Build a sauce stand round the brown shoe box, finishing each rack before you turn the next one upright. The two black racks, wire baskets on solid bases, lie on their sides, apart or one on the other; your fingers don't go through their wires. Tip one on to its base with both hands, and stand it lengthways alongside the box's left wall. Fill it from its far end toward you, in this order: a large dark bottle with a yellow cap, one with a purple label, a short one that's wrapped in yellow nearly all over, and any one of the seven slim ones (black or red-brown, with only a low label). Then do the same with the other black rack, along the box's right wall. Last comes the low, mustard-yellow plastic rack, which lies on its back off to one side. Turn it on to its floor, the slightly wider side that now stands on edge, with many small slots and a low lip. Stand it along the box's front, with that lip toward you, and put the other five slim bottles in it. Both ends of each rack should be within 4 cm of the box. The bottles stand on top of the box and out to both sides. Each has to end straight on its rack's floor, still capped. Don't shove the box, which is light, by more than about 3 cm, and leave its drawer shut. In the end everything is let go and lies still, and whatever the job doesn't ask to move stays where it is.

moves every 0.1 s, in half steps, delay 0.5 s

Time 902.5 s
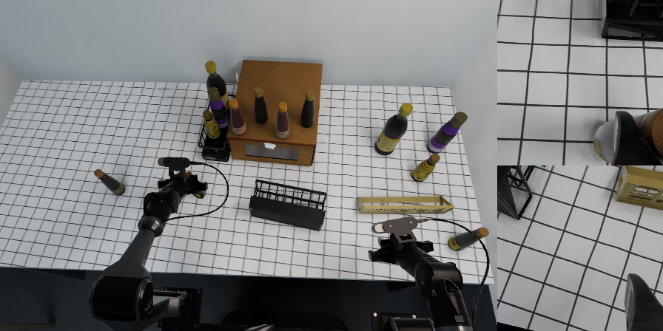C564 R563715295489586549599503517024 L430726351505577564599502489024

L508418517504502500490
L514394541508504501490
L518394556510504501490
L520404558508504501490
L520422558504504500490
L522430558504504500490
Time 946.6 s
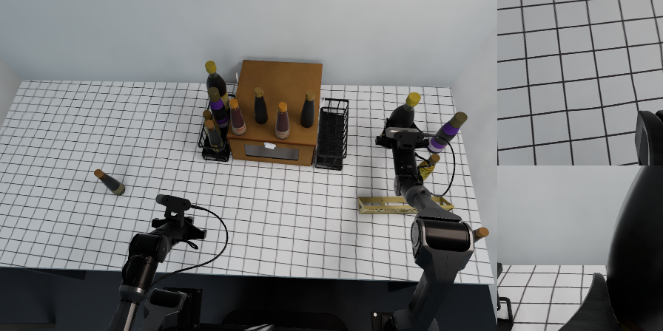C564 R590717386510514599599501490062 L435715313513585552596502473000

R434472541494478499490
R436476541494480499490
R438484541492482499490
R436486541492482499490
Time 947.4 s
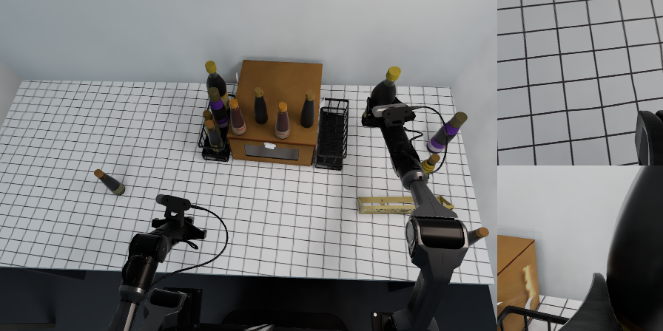C564 R573702398488511599599500512062 L435715313513585552596502473000

R456500525494496499490
R466506522494500499490
R472510521492502499490
R476510521492502499490
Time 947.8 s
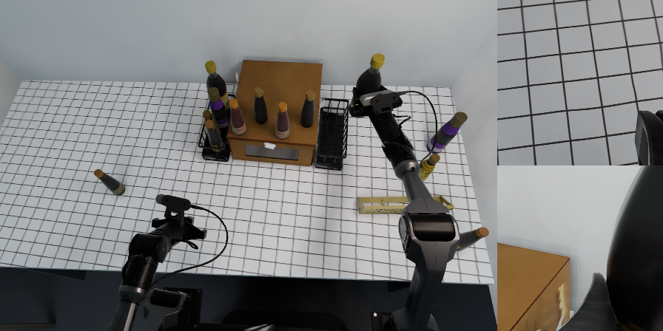C564 R562697405478511597597500522062 L435715313513585552596502473000

R478510518492502501490
R489510511494504499490
R495516509496506498490
R499520508496506498490
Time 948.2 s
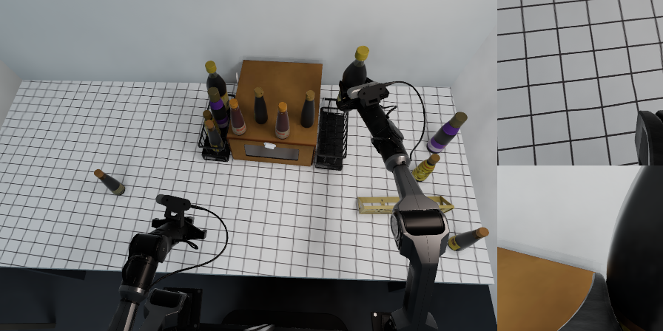C564 R553695409472511595596500528062 L435715313513585552596502473000

R499524510494506499490
R499524510494506499490
R497524510494506499490
R497522510496506498490
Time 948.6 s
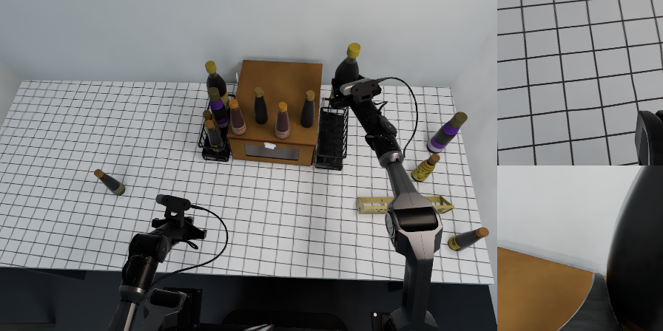C564 R548694411470512595595501531062 L435715313513585552596502473000

R501518508496506498490
R505514506496508498490
R509510505496508498490
R510508503496508498490
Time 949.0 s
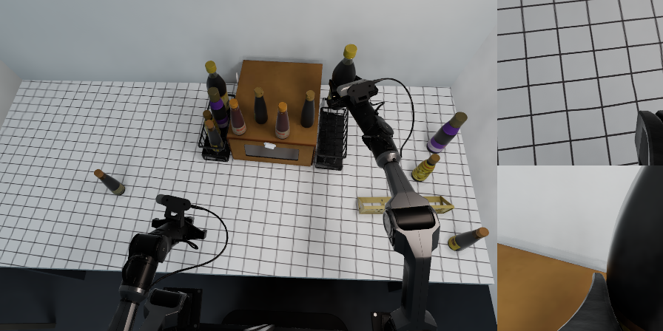C564 R547696412469512594595501531062 L435715313513585552596502473000

R510508503496506498490
R508510503496506498490
R508508503496506498490
R504504502
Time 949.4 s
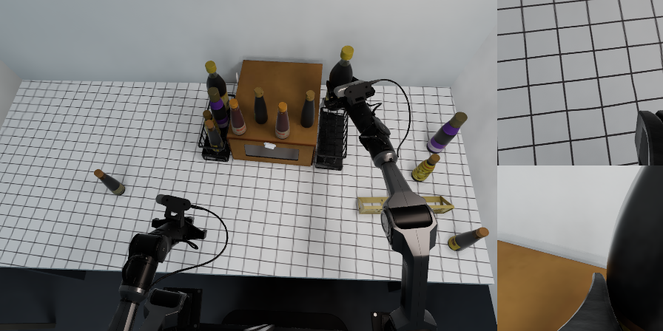C564 R545698412469512594595501531062 L435715313513585552596502473000

hold
hold
hold
hold
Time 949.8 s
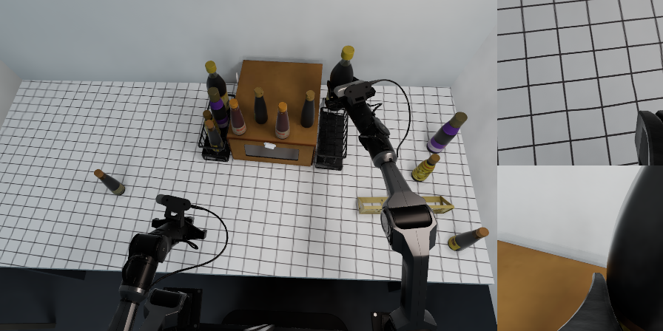C564 R546698413471513595596501529062 L435715313513585552596502473000

hold
hold
R502514496
R503528492
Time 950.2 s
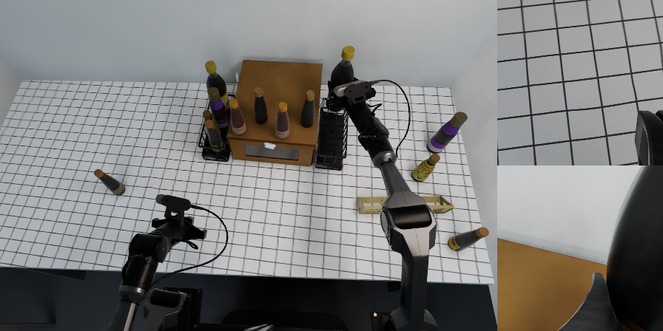C564 R546699413472514595596501528062 L435715313513585552596502473000

R503548494
R502560496
R498540498
R498540500
R498538500
R498536500
R498526500
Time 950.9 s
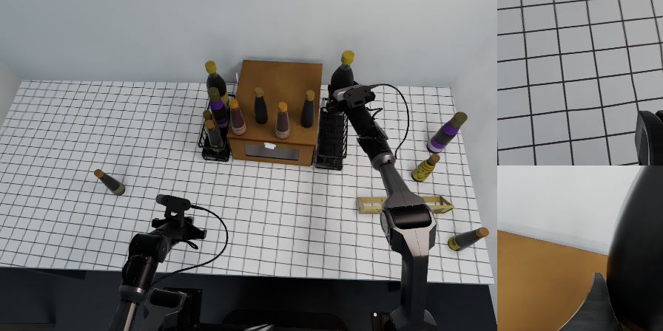C564 R547704412473515595596500527062 L435715313513585552596502473000

R498524500
R500520500
R500518500
R500518500
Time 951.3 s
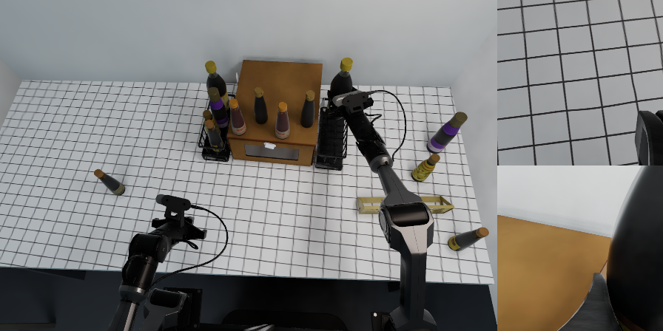C564 R547710412474516595596500527062 L435715313513585552596502473000

R502518500
R502520502
R502518500
R504510500
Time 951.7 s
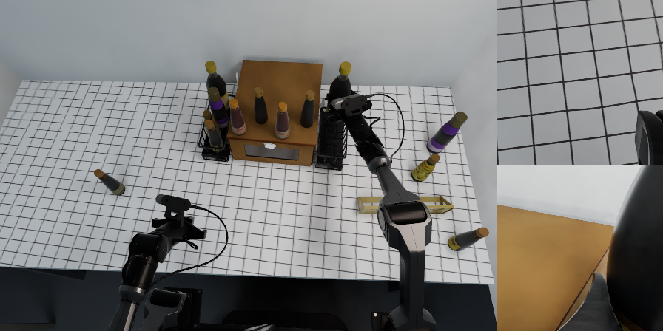C564 R547714413473516595596500527062 L435715313513585552596502473000

hold
R504502498
R504502498
R504502500
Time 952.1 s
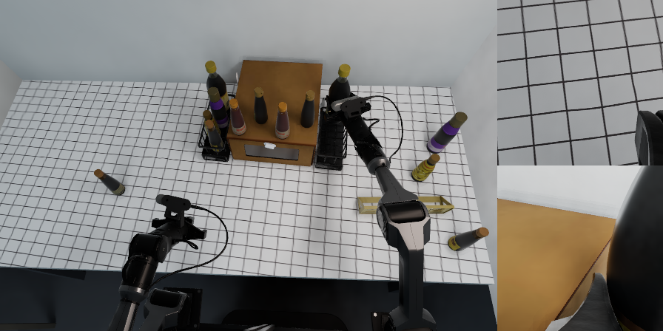C564 R547717413473516595596500527062 L435715313513585552596502473000

R502502500
hold
hold
hold
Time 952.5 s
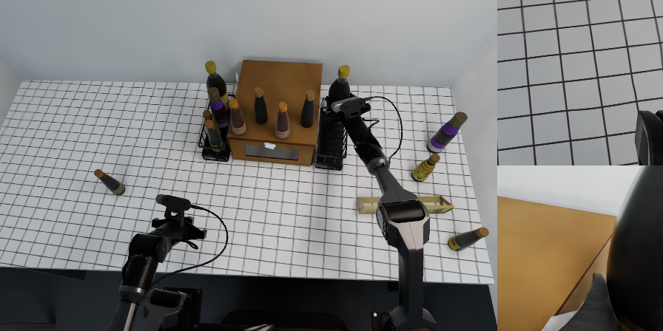C564 R547718413473516595596500528062 L435715313513585552596502473000

hold
R500502500500500500525
R500502500500500500525
R500502500500500500521
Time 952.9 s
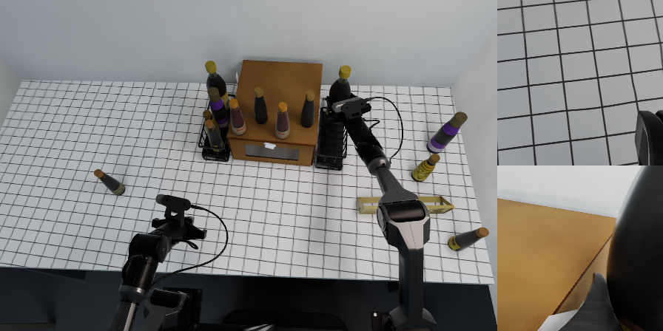C564 R548718413472514595596501528062 L435715313513585552596502473000

R506534499490504499500
R510560501484504498500
R510562501483504496500
R508556499486504498500
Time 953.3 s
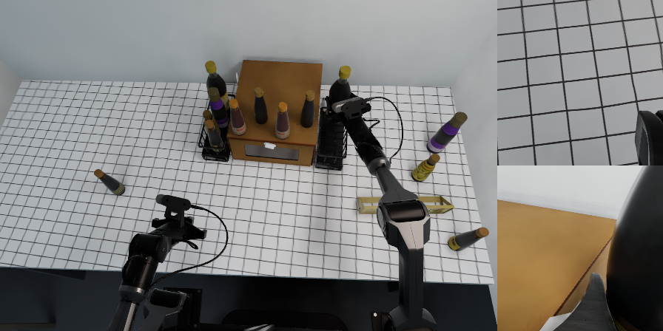C564 R547715413471511595596500529074 L435715313513585552596502473000

R512542477488502497500
R515522454494500499500
R517496434
R518464426508500501500
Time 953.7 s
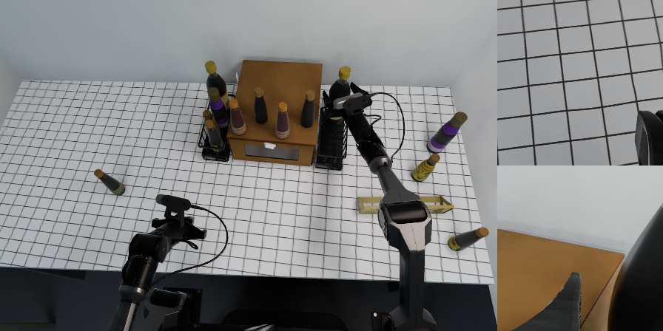C564 R547710413470507595596501530086 L435715313513585552596502473000

R529452431506504501500
R540454437502508502500
R555462448494516503500
R566470455490520503500
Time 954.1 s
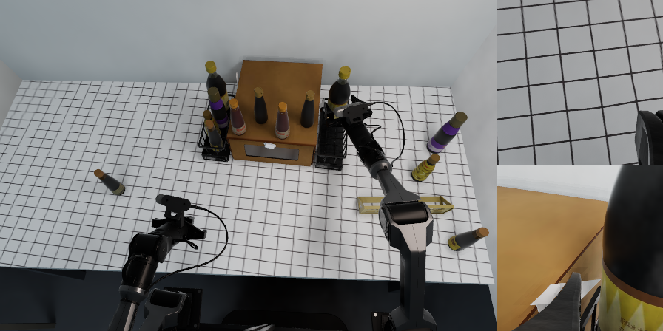C564 R549721408472518594596502528086 L435715313513585552596502473000

R572476460486522503500
R574482462484524504500
R577484464482524504500
R575486464482524504500
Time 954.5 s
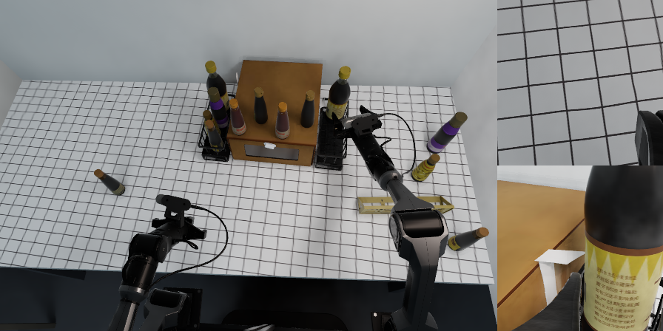C564 R555718397475520595597502525086 L435715313513585552596502473000

R575486464484524504500
R574486462486524503500
R577486464486524503500
R577486464488524503500
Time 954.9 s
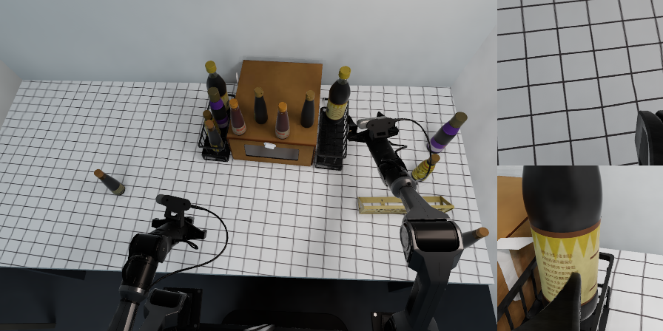C564 R566717390487528595599505512086 L435715313513585552596502473000

R577486466488522501500
R577488466488522501500
R577488468488522501500
R575488468488522501500
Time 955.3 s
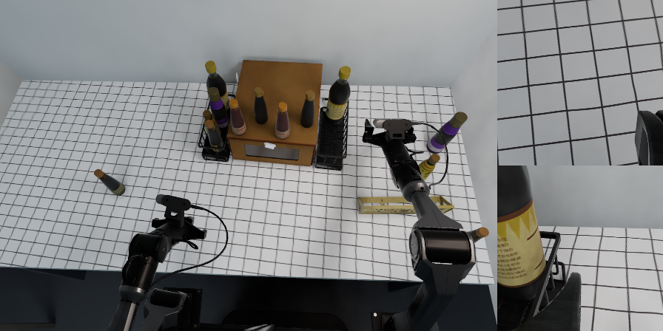C564 R579716384500538592600506498086 L435715313513585552596502473000

R575486470488522501500
R575482472488522501500
R578480476488524499500
R576480476488524501500
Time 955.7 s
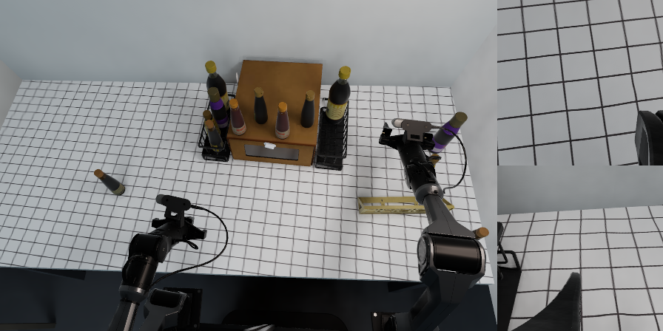C564 R592717379511547588599506484086 L435715313513585552596502473000

R553478484494516501500
R547484487494514501500
R541486490494514501500
R543488491492514501500
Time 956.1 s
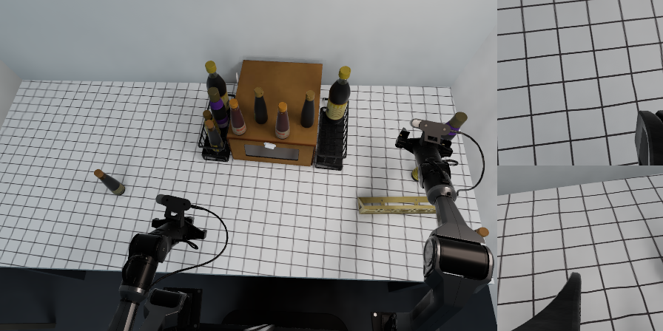C564 R604718373522555580596505471086 L435715313513585552596502473000

R535494492494512501500
R530500499494508501500
R523504504496508502500
R521504508498506500500
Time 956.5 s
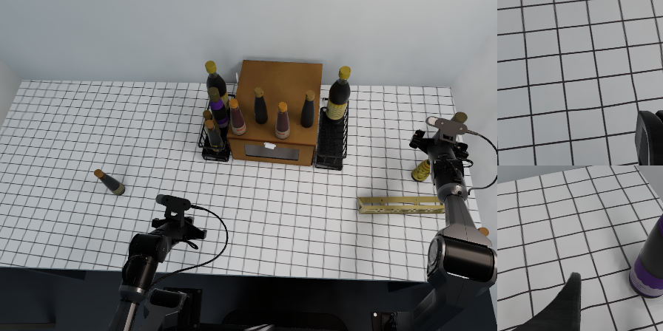C564 R614717370529561574592504461086 L435715313513585552596502473000

R519504508498506502500
R519502508
R519500508500504500500
R519500508500504500500
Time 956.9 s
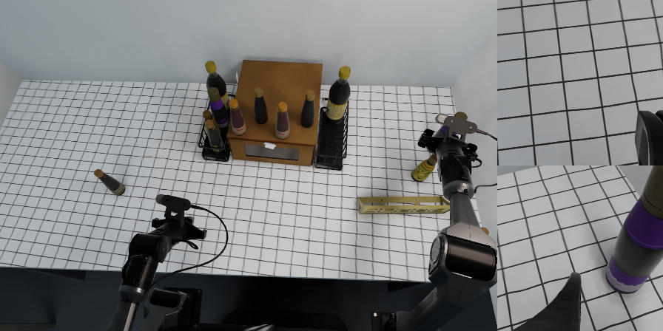C564 R619717369533564569589502455086 L435715313513585552596502473000

R513498507
R507494505
R504494504
R503492506
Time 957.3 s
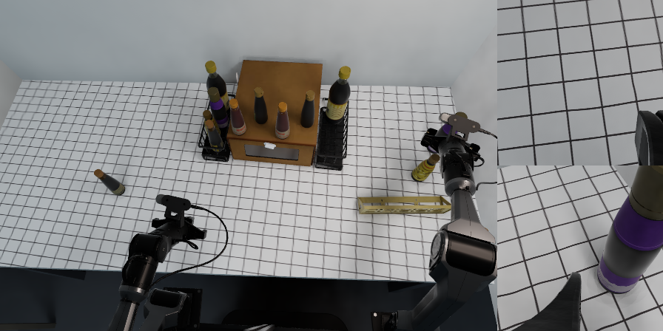C564 R622719369535566567588502452086 L435715313513585552596502473000

R503492506
R503492506
R502494504
R502496504
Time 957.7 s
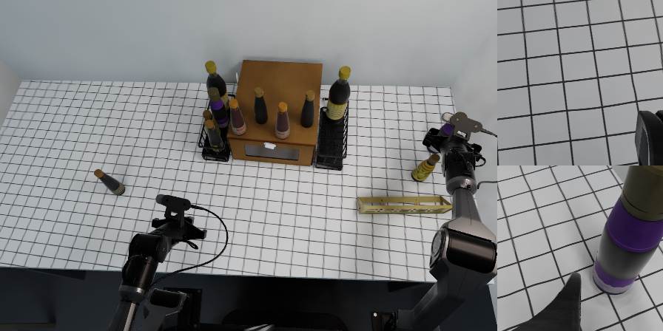C564 R624720369535567565587502451086 L435715313513585552596502473000

hold
hold
hold
hold
R510512517
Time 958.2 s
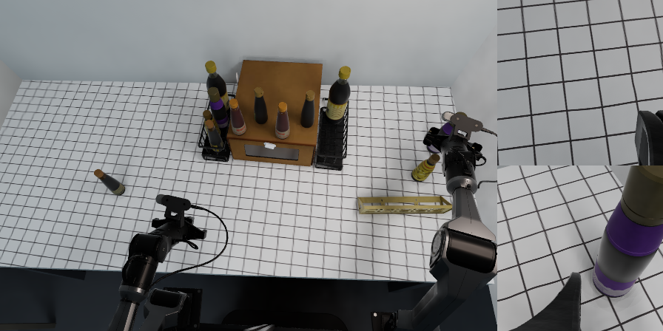C564 R624719370535566566587502451086 L435715313513585552596502473000

R522526534
R529538543
R527540541
R520534536
R511518525
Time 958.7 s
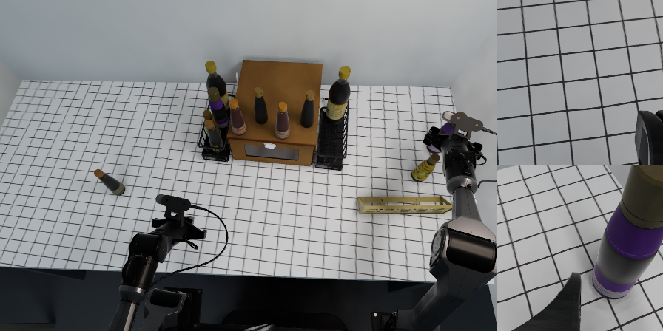C564 R624719370536566566587502451086 L435715313513585552596502473000

R508512521
R508508521
R508508521
R506510517
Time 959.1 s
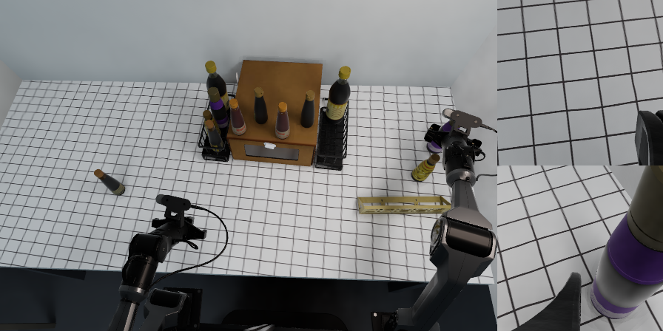C564 R629725376536567565587502450086 L435715313513585552596502473000

R506508515
R506508515
R506506515
R505506513
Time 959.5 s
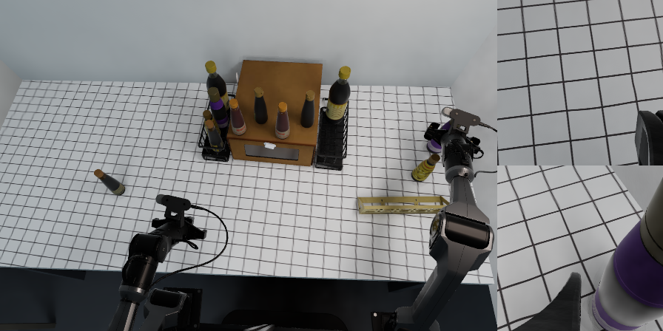C564 R630729380536567565587502451086 L435715313513585552596502473000

R503504508
R500502504
hold
hold
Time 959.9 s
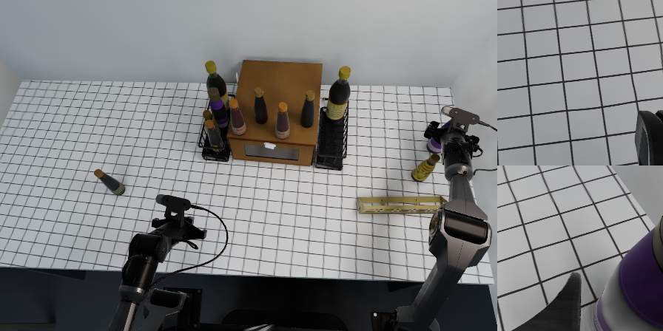C564 R632731382536567565587502451086 L435715313513585552596502473000

hold
hold
R498498500500500500460
R498498500500502500460
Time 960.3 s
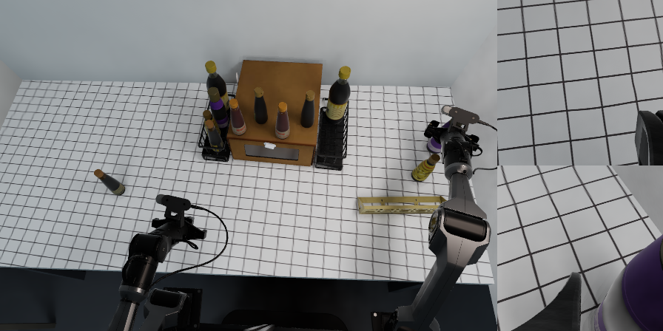C564 R632732383536566566587502451086 L435715313513585552596502473000

R498498500502502500460
R498498500500500500460
R500500500500500500460
R500500500500500500460
R500500500500500500460
R500480500
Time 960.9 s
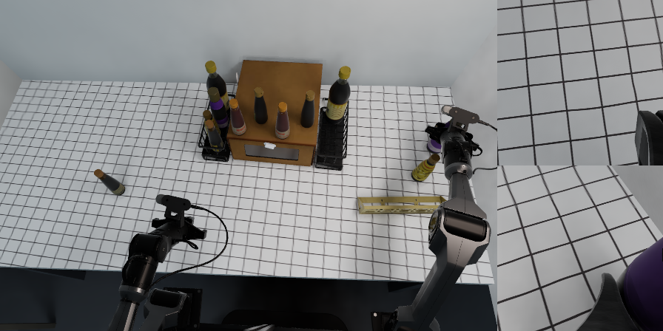C564 R632731383536566566587502451050 L435715313513585552596502473000

R498460500
R498434498
R500408500
R500412504506498497490
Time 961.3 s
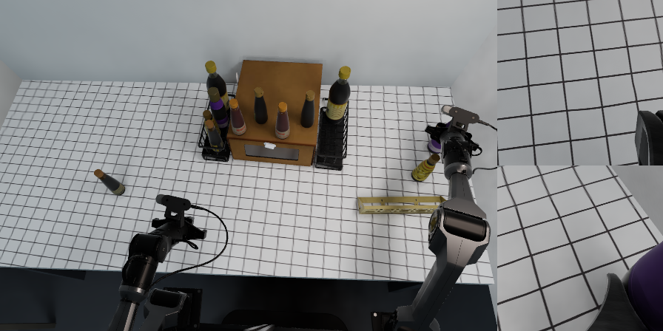C564 R632731383536566566587502451047 L435715313513585552596502473000

R501416510512498495490
R503420514517498492490
R505426513517498492490
R503428514517498492490
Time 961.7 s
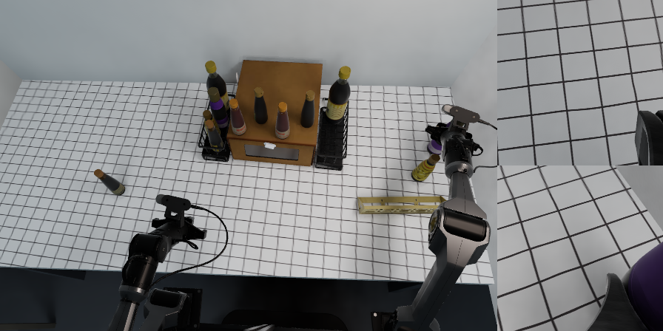C564 R632731382535570562586502450047 L435715313513585552596502473000

R505428513517498492490
R503436514515498492490
R503454512512498495490
R503476510508500497490
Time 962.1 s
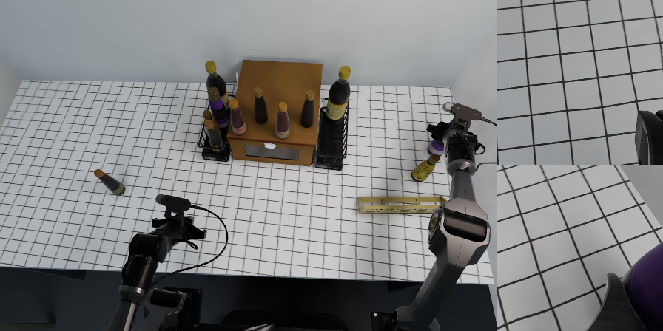C564 R631729381534573560586501450047 L435715313513585552596502473000

R502496504
R500504500
R500506500
R500506500
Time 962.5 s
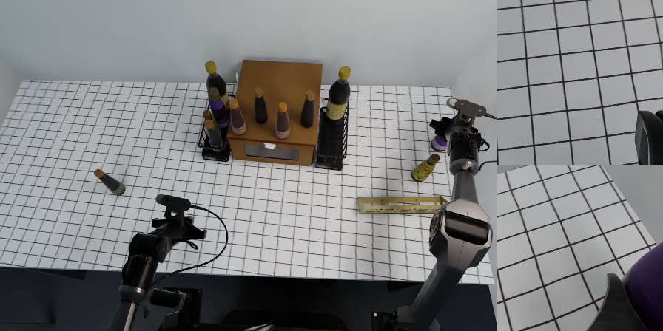C564 R632722382535569563587502450047 L435715313513585552596502473000

R500506500
R500506500
R500506500
R500506500
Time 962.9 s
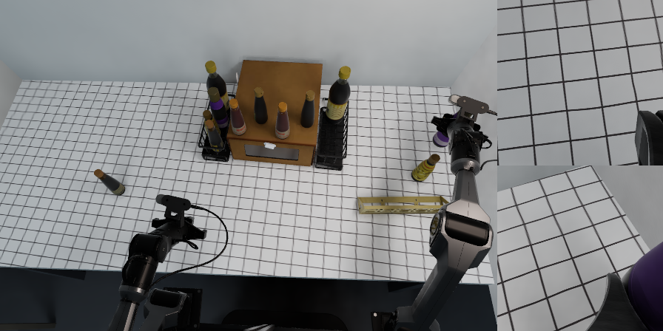C564 R632720383536567565587502451047 L435715313513585552596502473000

R500506500
R500504500
R500504500
R500504500
R500504500
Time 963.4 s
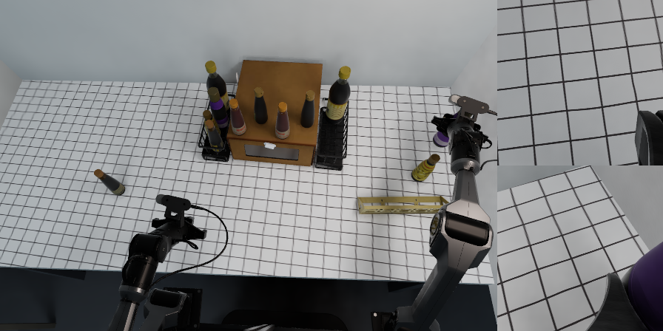C564 R632720383536567565587502450047 L435715313513585552596502473000

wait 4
R476494505500494500490
R455486511500492500490
R431480515500488500490
R417472517500486500490
R409466514500484500490
R411464510500484500490
R416466505500486500490
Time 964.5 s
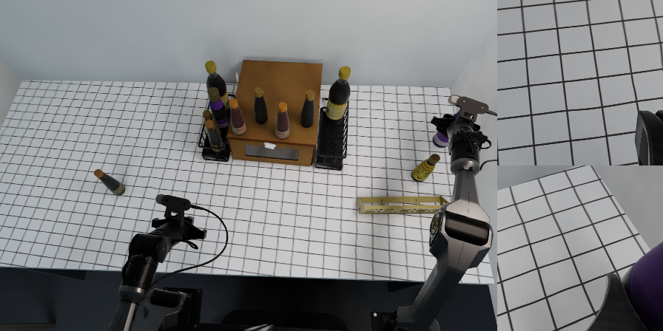C564 R632720383536567565587502451047 L435715313513585552596502473000

R418470503498488500490
R416472501498488500490
R413474499496488500490
R415472499498488500490
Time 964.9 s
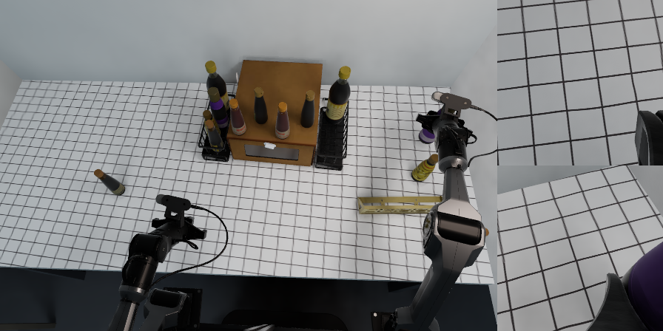C564 R619718387530567568591502458047 L435715313513585552596502473000

R415472499498488500490
R417470499498488500490
R417470499498488500490
R417468499498488500490
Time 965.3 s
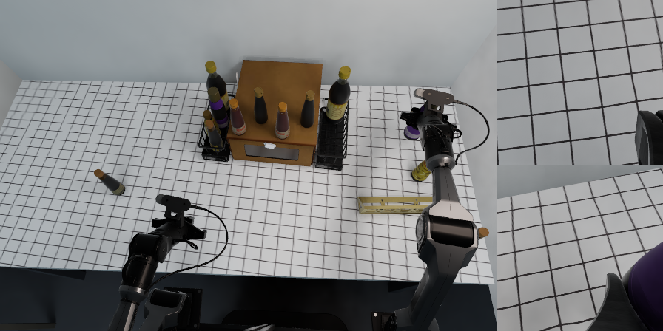C564 R606714389525567570594502465047 L435715313513585552596502473000

R418464501500488500490
R418462503500488500490
R416462503500488500490
R418462505500488500490
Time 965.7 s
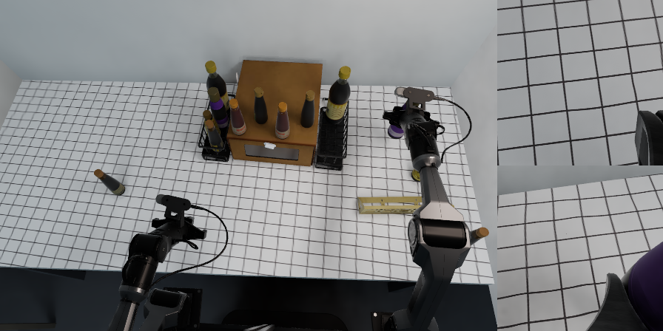C564 R593712389520568571596502472047 L435715313513585552596502473000

R418466505500486500490
R418472507500486500490
R418482509498484500490
R419488511496484500490
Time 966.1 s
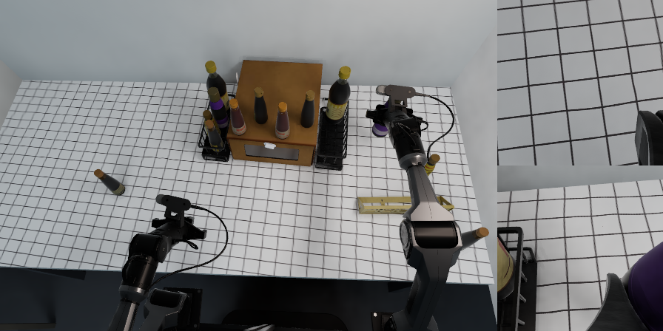C564 R579708390514569571598502479047 L435715313513585552596502473000

R421490511496482498490
R442496506496486498490
R448496506498486498490
R454498505498488500490
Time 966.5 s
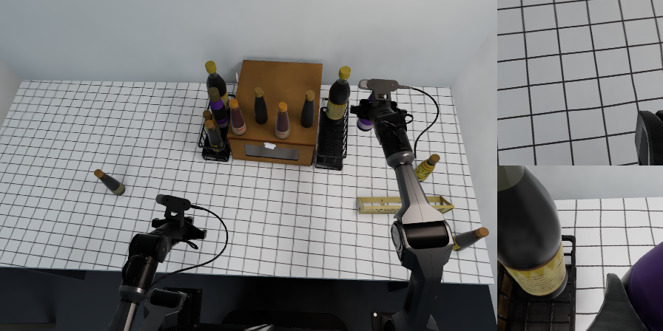C564 R566702392509567574599502486047 L435715313513585552596502473000

R456498507498488500490
R458498504498490500490
R464504504498490500490
R472508501498492500490
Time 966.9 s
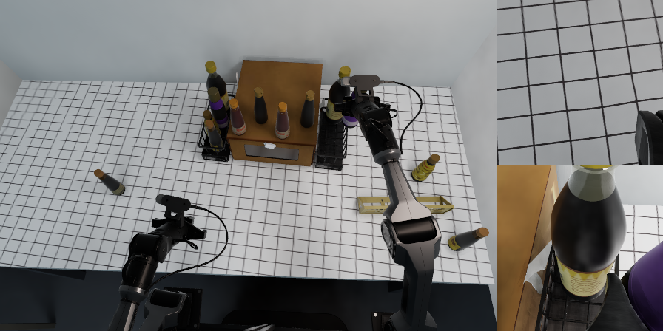C564 R555700394502567574600502495047 L435715313513585552596502473000

R476510501498492500490
R478510502500492498490
R476508505500492500490
R474506505502492500490
